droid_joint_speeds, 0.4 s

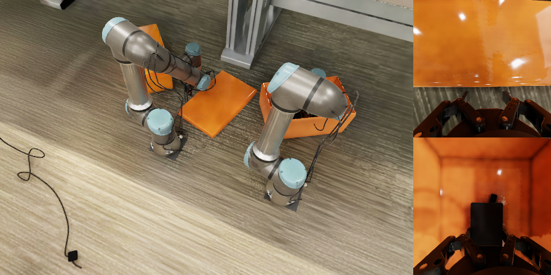R joints 78 -80 129 -139 -90 -133, 451 -266 19, 0 0 -100, -85 -52 0, 77. L joints 72 -88 140 -142 -90 -93, 382 326 11, 0 1 -100, -96 26 0, 87. Camera -605 -205 1298, 48 22 -85, 42 -91 0

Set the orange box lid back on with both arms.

[0.00, -0.17, -0.09, 0.27, 0.00, 0.00, 0.00, 0.00, 0.00, 0.00, 0.00, 0.00, 0.00, 0.00]
